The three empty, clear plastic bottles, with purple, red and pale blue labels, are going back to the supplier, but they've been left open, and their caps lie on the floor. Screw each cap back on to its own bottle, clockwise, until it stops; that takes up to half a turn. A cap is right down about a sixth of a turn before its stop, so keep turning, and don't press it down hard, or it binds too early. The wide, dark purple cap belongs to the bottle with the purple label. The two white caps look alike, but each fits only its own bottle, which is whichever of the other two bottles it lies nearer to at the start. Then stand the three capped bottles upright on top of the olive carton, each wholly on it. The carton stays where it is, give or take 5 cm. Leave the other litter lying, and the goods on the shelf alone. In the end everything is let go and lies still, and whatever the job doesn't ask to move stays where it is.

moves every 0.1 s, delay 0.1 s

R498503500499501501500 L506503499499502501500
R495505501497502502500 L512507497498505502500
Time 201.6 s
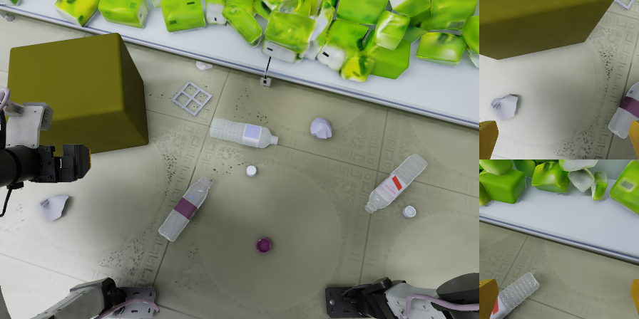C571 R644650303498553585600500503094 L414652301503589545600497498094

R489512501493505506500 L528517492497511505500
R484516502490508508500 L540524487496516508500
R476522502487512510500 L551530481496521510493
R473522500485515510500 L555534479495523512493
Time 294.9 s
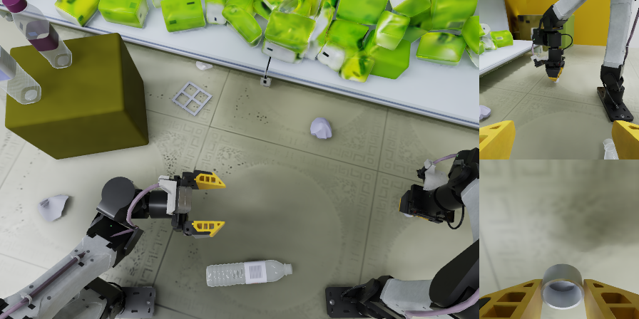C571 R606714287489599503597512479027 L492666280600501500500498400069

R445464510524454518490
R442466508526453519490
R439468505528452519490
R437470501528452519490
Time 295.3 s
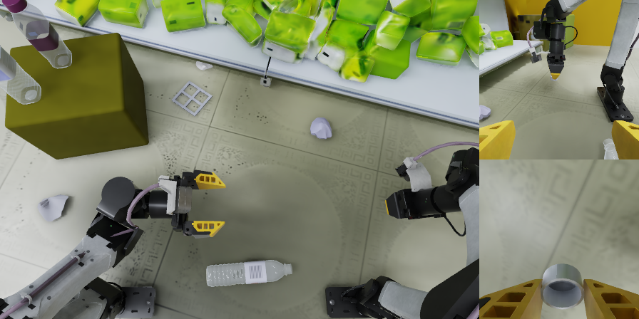C571 R590705288467594512592529526027 L492666280600501500500498400069

R437470500531453519490
R438469500533454518490
R438468499535455518490
R438467498536456518490
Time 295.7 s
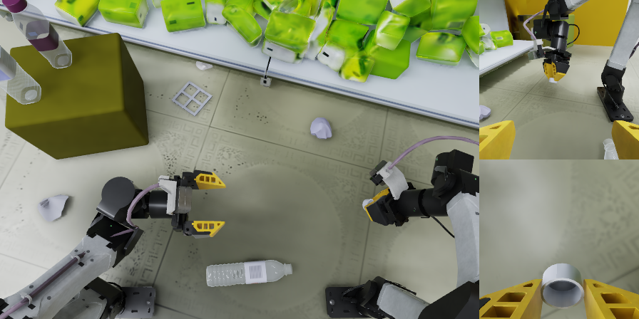C571 R572698287446583516564528572027 L492666280600501500500498400069

R438466497539458517490
R438466496541459517490
R439465496543462517490
R440466496544464517490
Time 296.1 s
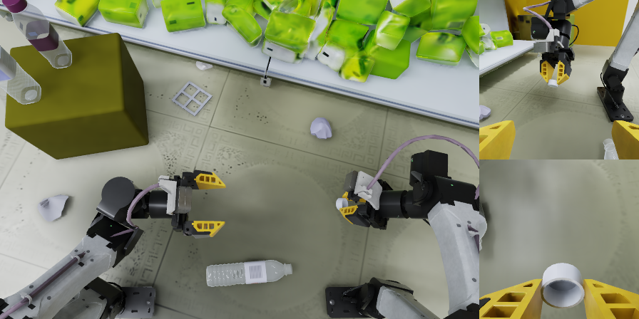C571 R554691286428568516523501597027 L492666280600501500500498400069

R440467493544467517490
R441467489543469518490
R443467486540471518490
R445469483538472517490
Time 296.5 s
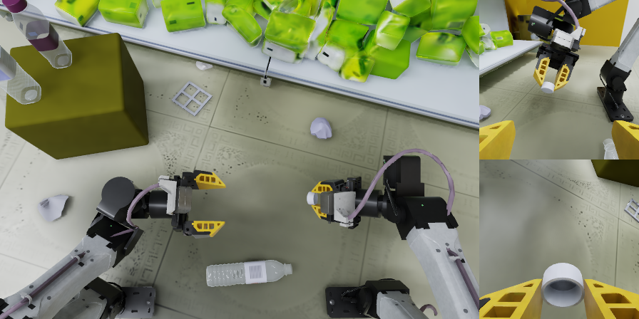C571 R535684287414548520492450586027 L492666280600501500500498400069

R447470482537473516490
R449472482535475516490
R451473482534478515490
R453477483533481515490
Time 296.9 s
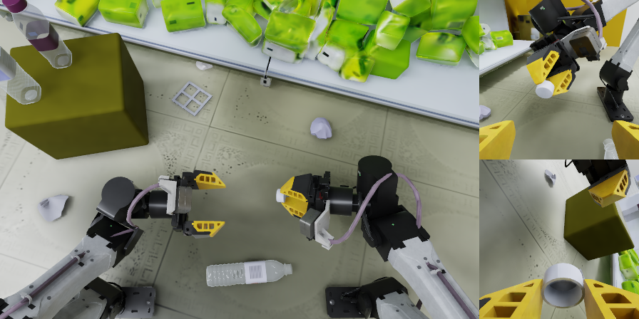C571 R517673285403522512485411542027 L492666280600501500500498400069

R458484484529485513490
R464489486524488511490
R475494490516493508490
R483497494512497506490
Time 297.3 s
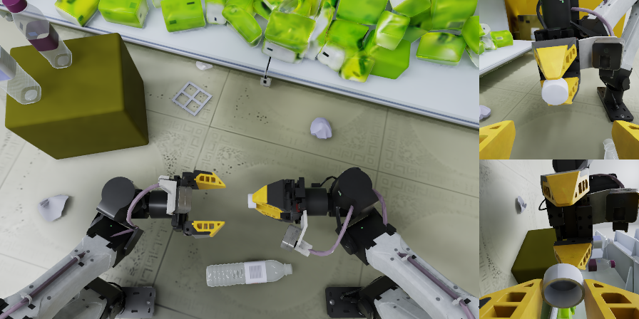C571 R504667281400504499496400506027 L492666280600501500500498400069

R492500497506500502490
R496501499
hold
hold
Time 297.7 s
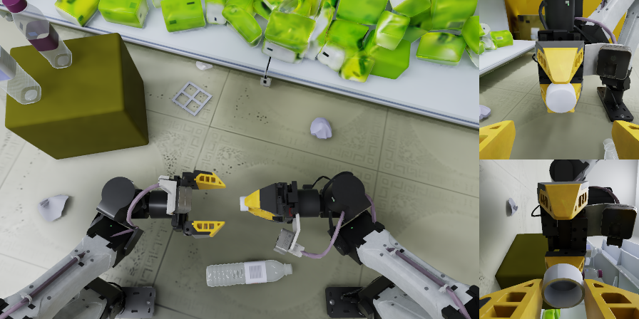C571 R502667280400502499498400501027 L492666280600501500500498400069

hold
hold
hold
hold
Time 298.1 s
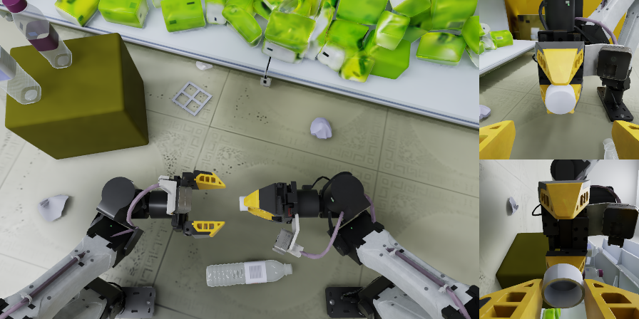C571 R502667280400502499498400501027 L492666280600501500500498400069

hold
R501498499
R501498499
R501498499
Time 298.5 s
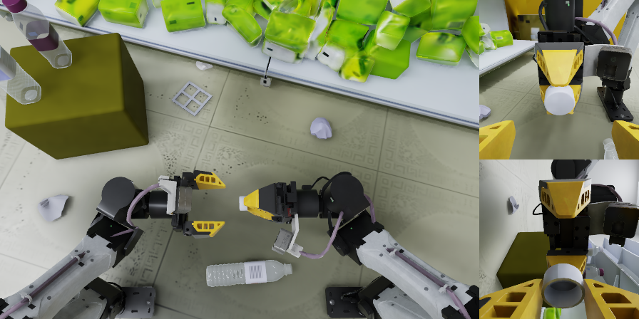C571 R502667280400502500498400501027 L492666280600501500500498400069

hold
hold
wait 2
L507500501
L513500502
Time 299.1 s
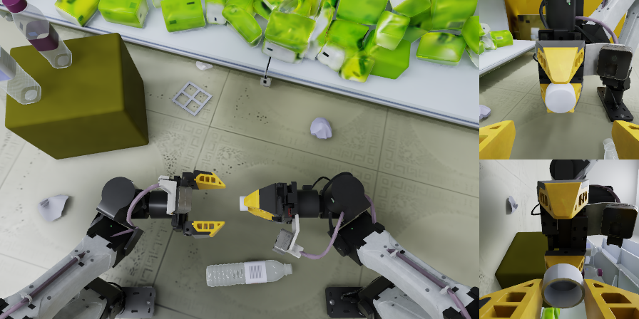C571 R502667280400502500498400501027 L493666279600501499499498400069

L517500503
L518498507
L517493508502497499500
L516490510502497498500
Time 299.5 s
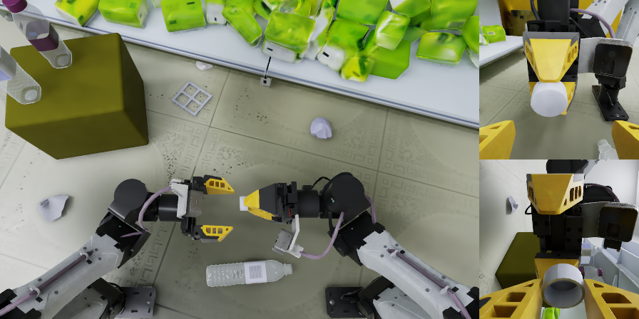C571 R502667280400502500498400501027 L498669277600503497497495400069

L516488510503497498500
L516489510502497498500
L511489509502497498500
L507489510502497498500
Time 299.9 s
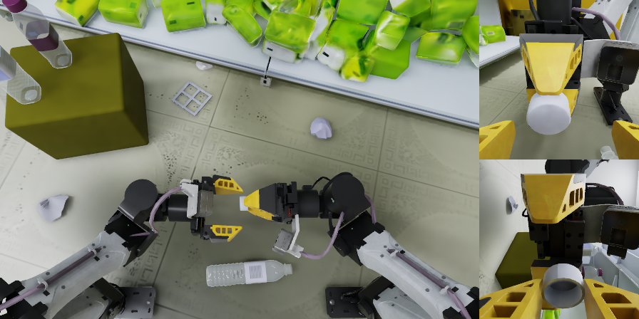C571 R502667280400502500498400501027 L502669278600503498498495400069

L504489509502498498500
L504489508502499498500
L504489507502499498500
L504489507502499498500
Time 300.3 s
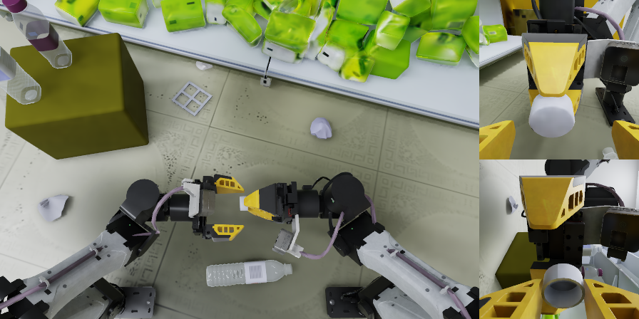C571 R502667280400502500498400501027 L502669278600502499499496400069

L503491506
L502496504
L501498502
hold
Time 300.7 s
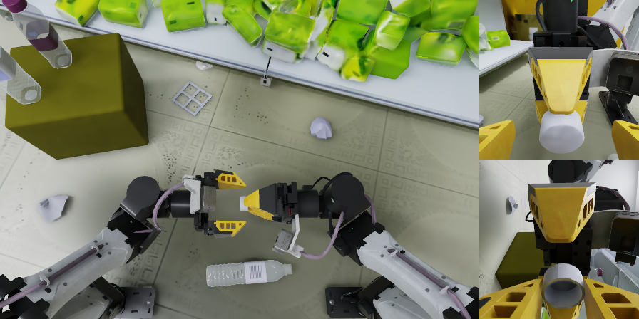C571 R502667280400502500498400501027 L503667280600501499499497400069

hold
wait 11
L500500500500500500460
L500500500500500500460
L500500500500500500467
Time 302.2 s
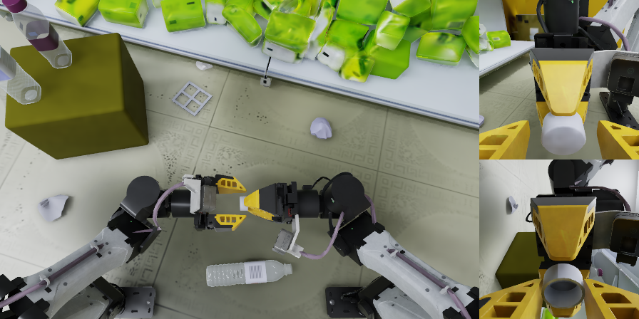C571 R502667280400502500498400501027 L503666280600501499499497400030

L500500500500500500485
L500500500500500500488
L500500500500500500488
L500500500500500500488
R500500500500500500538
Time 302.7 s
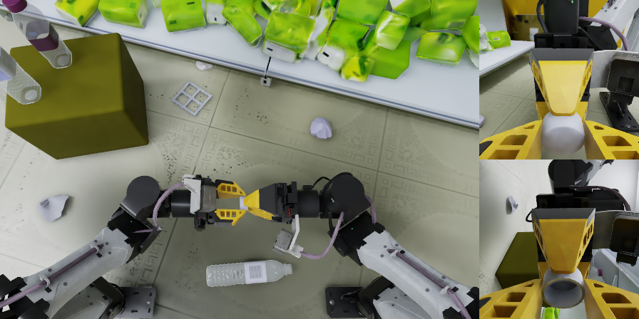C571 R502667280400502500498400501027 L503666280600501499499497400027

R500500500500500500538
R500500500500500500523
hold
hold
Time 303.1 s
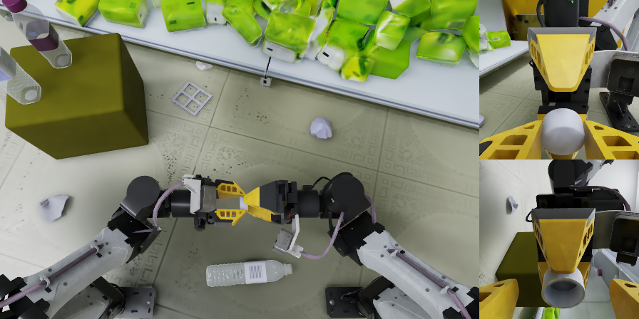C571 R502667280400502500498400501064 L503666280600501499499497400027

hold
R504500501
R507499503500501501500
R518499504500502501500
R527498506500503501500
R534498506498503499500 L501503502498500502490
R536502505495503497500 L502507503496499505490
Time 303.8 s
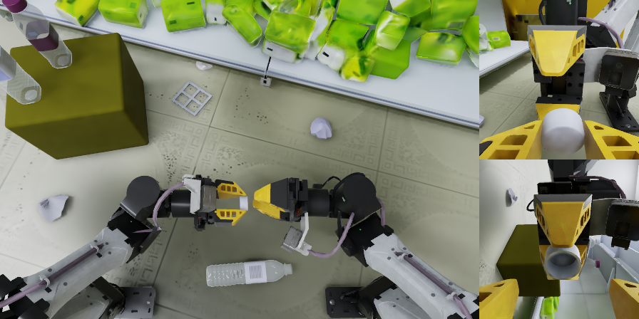C571 R510667283400502506498400502064 L503667280600502499499497400027

R533506505489503495500 L505515507490498511490
R530508505485504493500 L507520510487497515490
R526507506481505491500 L508522512485496519490
R524498509482507491500 L509526513484494522490
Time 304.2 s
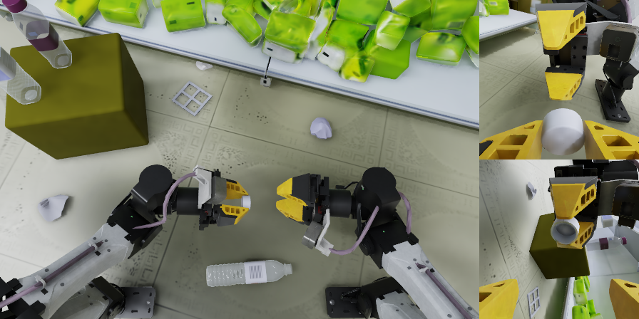C571 R521675284402517511488406532064 L505674283598521500506475403027

R523492513484508490500 L509529514485493524490
R523493515484510489500 L509529515487492524490
R523496518484512489500 L508530517488490525490
R524502521482514487500 L508531518489489527490
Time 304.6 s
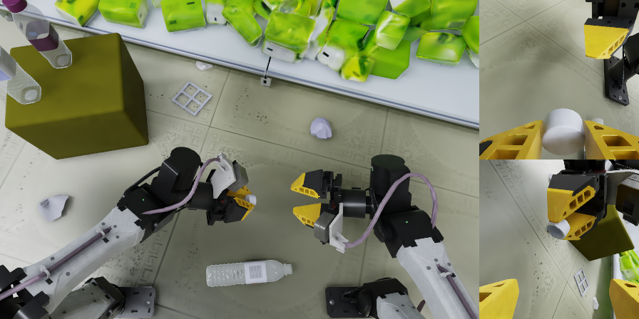C571 R529675285407533514482423561064 L507685285587550499524456413027

R525507521479516487500 L508533519490488528490
R526508522478518487500 L508533520490486528490
R527509522476521487500 L507535519491485529490
R528510521474523488500 L506536519492484530490
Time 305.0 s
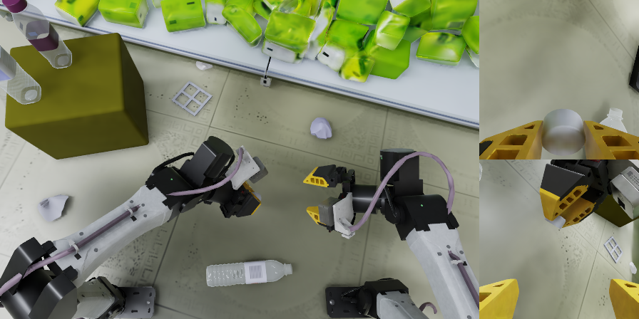C571 R537679288415550517485446583064 L510696289566575498548456424027

R528510521473526488500 L506536519494484530490
R529511521473528489500 L505536520495484531490
R529511521473530489500 L505536520497485531490
R530512520473532489500 L505537521499486531490
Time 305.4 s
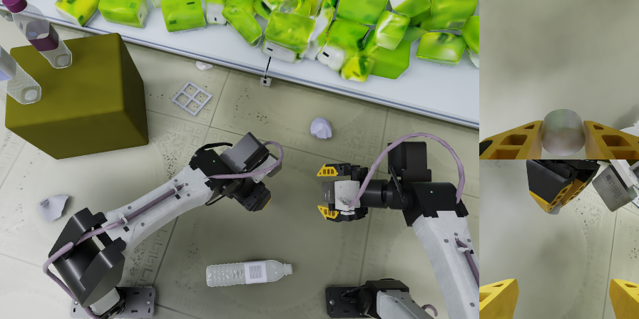C571 R545683291428566520502473596064 L513707294535593496571471436027

R528511519476532490500 L504537519501487529490
R527510518478531491500 L502537517502489527490
R522506515483525493500 L499535513503492521490
R517503513488519495500 L498533510503494515490
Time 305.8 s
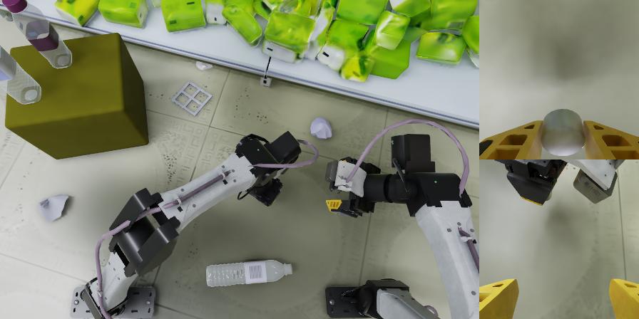C571 R552687294441578521528495596064 L515718298508600497582492443027

R510500511494512497500 L496526506502496509490
R506498510497508499500 L496521503501497505490
R504497509499505500500 L496515501500498503490
R502496509 L496513500
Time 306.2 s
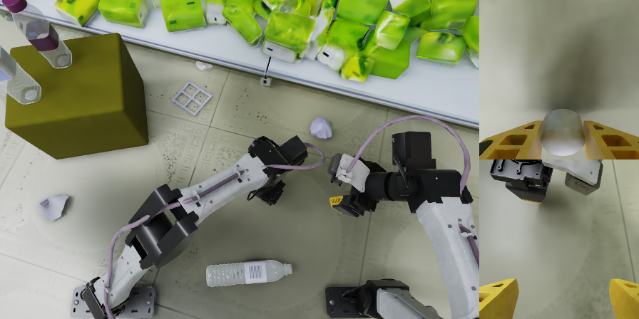C571 R554688295446581522537499593064 L515723300502600499584498446027

R502496508 L495513498
R502495508 L495513498499500503490
R501496508 L494513497499500503490
R501497505 L494513497499500503490
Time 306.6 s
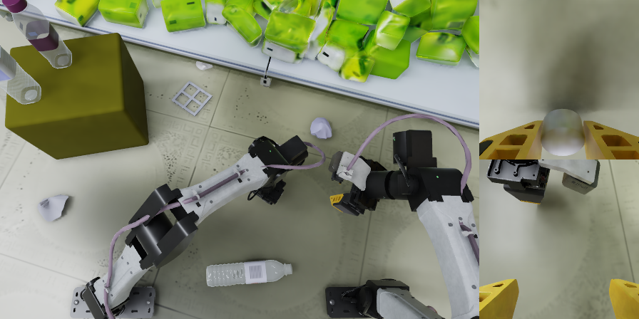C571 R554688296446581523538500592064 L516723300502600500584498446027

R500499503 L493513496498500503490
R500499502 L493512496498500504490
L495509497498500503490
L497505498
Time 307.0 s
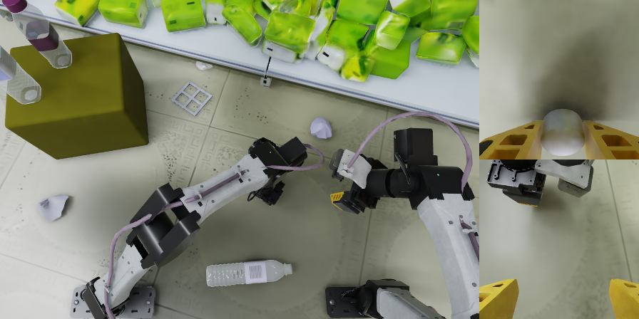C571 R555687297446581523539500592064 L514726300500600499584499446027

L498501498
hold
hold
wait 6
L500499500500500500533
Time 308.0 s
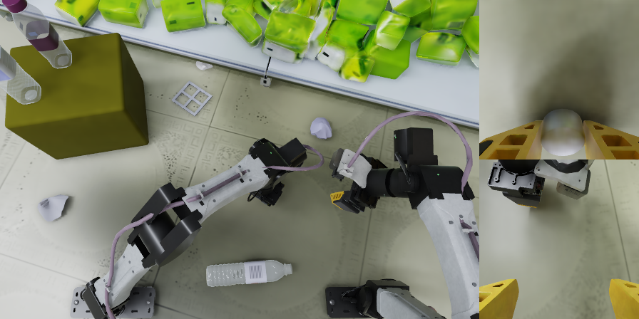C571 R555687297446581523539499592064 L514726299500600498584499446027

L500499500500500500532
L501499500501500499519
L501498501
L501497501
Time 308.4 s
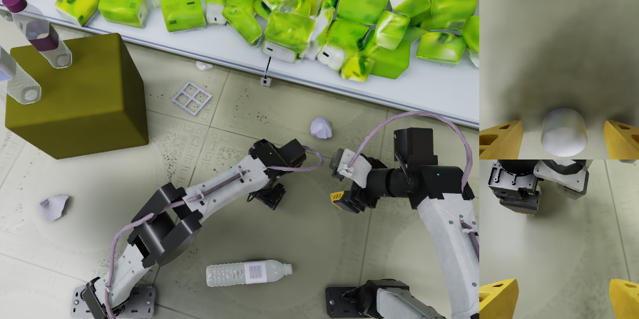C571 R555687297446581523539499592064 L514727299499600498584500446058

L501497501
L502494501
L503490502
L506480504502500497500
L510470507503500496500
R499502501499499499500 L510457505504502493500
R499503502498499499500 L510449504504505490500
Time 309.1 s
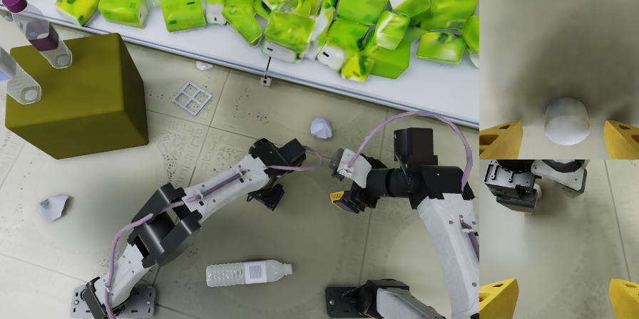C571 R555687297446581523539500592064 L513724299498600497584500446058

R496509504495498497500 L500448487503512489507
R492515506493497495500 L495447474502520488508
R484522509491495490500 L489454454503529490511
R479527510490493485500 L491462443503535492507
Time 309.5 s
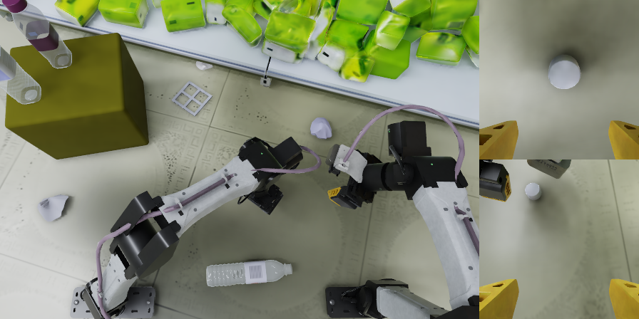C571 R552691300447583516535504594064 L509711291503600500577497436069

R471530511490491481500 L494468436504536496511
R466533510491491478500 L498470439505535497508
R461534505494491476500 L501472445505530497510
R460533501496491474500 L501473451505524497507
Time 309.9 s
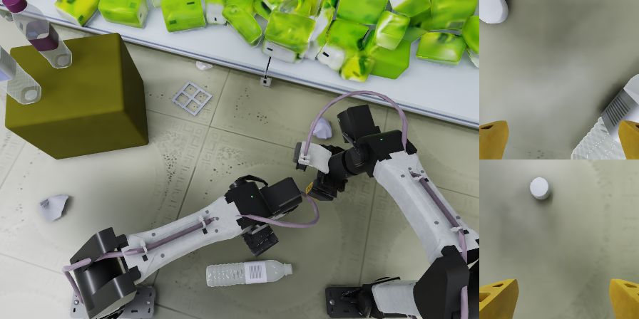C571 R538701303461592499521510597064 L507703269505600500549498413082

R459531497499493474500 L500476457504520497500
R459529494501496474500 L500479460503519496500
R465527491502499476500 L499482466502520495500
R469524491503501477500 L498485471501522495500
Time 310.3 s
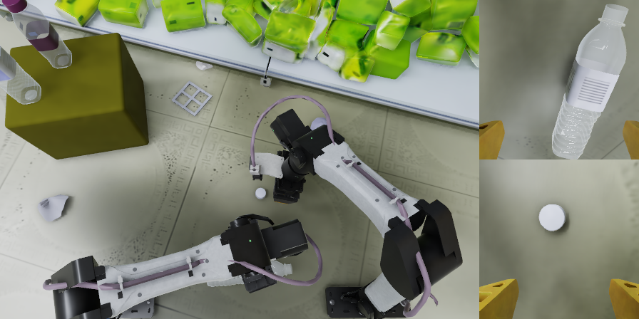C571 R520710301482598495511507599064 L506698254507600502530499405085

R482518494504503482500 L498487480501520495500
R490513496504503485500 L500489486500517495500
R500507499503503490500 L502491493500512495500
R505503501503502492500 L504492496500508496500
